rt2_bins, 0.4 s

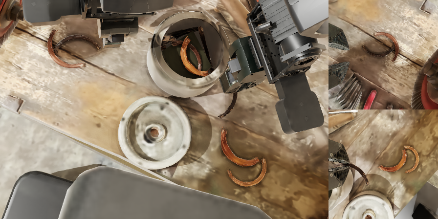R 372 -130 124, -5 -8 -100, -54 84 -4, 5. L 409 119 96, 16 11 -98, 89 41 20, 23. Camera 121 56 840, 23 -11 -97, 29 -94 17

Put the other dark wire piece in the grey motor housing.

0 148 149 128 128 125 95 255 124 150 108 131 151 151 190
